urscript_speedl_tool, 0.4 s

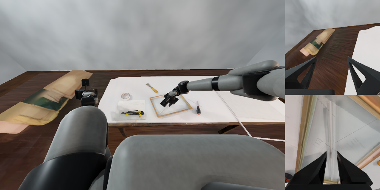R 220 567 425, 0 100 1, -65 -1 76, 29. L -452 436 463, -56 35 75, 82 34 45, 89. Base. Camera 593, -1 72 69, 100 2 0

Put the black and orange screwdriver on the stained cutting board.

speedl(in_tool([-0.054, -0.065, -0.146, -0.02, 0.00, -0.15]), a=5) # right
rq_move(152) # right
speedl(in_tool([0.000, 0.000, 0.000, 0.00, 0.00, 0.00]), a=5) # left
rq_move(1) # left
set_base([0.000, 0.001, 0.005])
